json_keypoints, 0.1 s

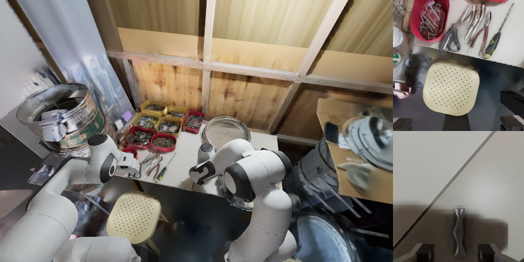R 448 -127 62, -1 0 -100, 46 -89 0, 39. L 329 300 301, 0 0 -100, 0 -100 0, 78. Camera -74 -35 1114, 64 -4 -77, -3 -100 3
{"right": {"points": [448.6, -126.8, 182.0, 434.4, -100.6, 62.0, 461.5, -153.1, 61.9]}, "left": {"points": [328.8, 300.8, 421.3, 328.7, 251.4, 301.5, 328.4, 349.4, 301.1]}}

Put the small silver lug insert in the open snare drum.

{"right": {"points": [449.4, -127.8, 171.1, 436.0, -102.0, 51.0, 462.9, -154.1, 51.1]}}
